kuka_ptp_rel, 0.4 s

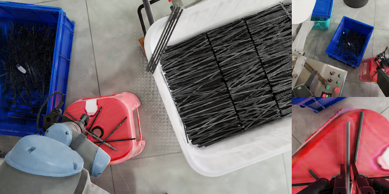R joints -56 -160 -115 5 90 -5, 458 -70 353, -1 0 -100, 62 -78 0, 11. L joints -46 -54 -110 -83 70 41, 381 273 1125, 50 0 -87, -3 -100 -1, 88. Camera 460 -351 1596, 2 2 -100, -34 -94 -2

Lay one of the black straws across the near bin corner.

R: PTP_REL {A1 0.04, A2 -0.04, A3 -0.02, A4 0.08, A5 0.00, A6 -0.59}
